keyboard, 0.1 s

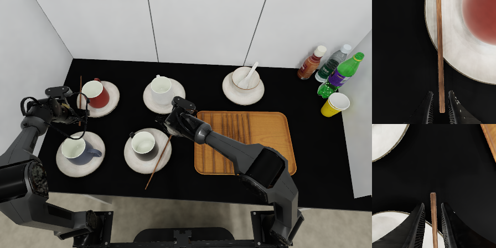R -45 762 351, -10 94 31, 90 22 -38, 16. L -422 768 401, -7 94 33, 99 1 17, 15. Camera 832, 0 90 44, 100 0 0

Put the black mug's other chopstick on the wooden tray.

-
